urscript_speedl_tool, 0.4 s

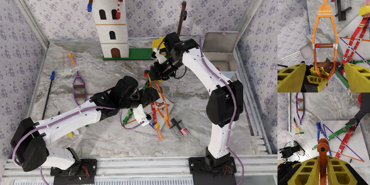R 47 771 493, -61 79 -8, 73 60 33, 9. L 39 759 385, 73 60 32, -62 78 -7, 68. Camera 953, -2 87 49, 100 2 0

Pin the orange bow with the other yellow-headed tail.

speedl(in_tool([-0.021, 0.038, -0.051, -0.17, 0.12, -0.05]), a=5) # right
rq_move(255) # right
speedl(in_tool([-0.039, 0.002, -0.002, -0.04, -0.07, -0.24]), a=5) # left
rq_move(118) # left
